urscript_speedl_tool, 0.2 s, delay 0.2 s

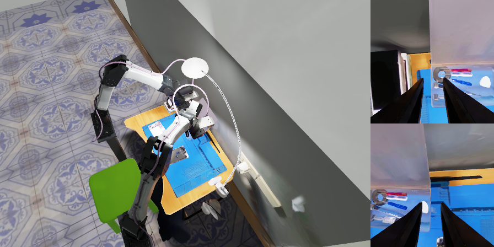R 72 1011 596, 36 91 21, 40 6 -91, 32. L 5 1008 754, 40 91 13, 40 -5 -92, 33. Camera 1074, 0 84 54, 100 0 0

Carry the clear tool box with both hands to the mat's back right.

speedl(in_tool([-0.011, -0.002, 0.025, 0.03, 0.03, 0.01]), a=5) # right
rq_move(164) # right
speedl(in_tool([-0.017, -0.005, 0.032, 0.01, -0.02, 0.00]), a=5) # left
rq_move(162) # left
